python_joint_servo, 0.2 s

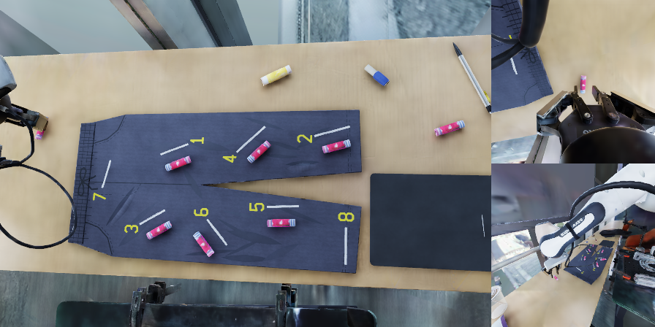R joints 41 65 -17 -60 17 125 36, 671 399 38, 3 1 -100, 21 98 2, 36. Camera 454 -191 850, 17 18 -97, 5 -98 -17
arm.servo_j([0.710, 1.135, -0.291, -1.048, 0.305, 2.184, 0.629])
arm.gripper.move(0.036)

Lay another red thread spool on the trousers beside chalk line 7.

arm.servo_j([0.710, 1.147, -0.291, -1.044, 0.307, 2.193, 0.636])
